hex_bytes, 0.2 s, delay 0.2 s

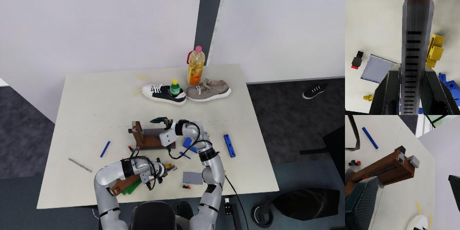R -70 756 336, -90 40 17, -22 -75 62, 68. L -30 959 207, 33 94 9, -38 4 92, 16. Camera 1035, 0 88 47, 100 -1 0

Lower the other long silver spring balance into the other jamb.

8C47707238C977C6772757778227138616A3712FFF
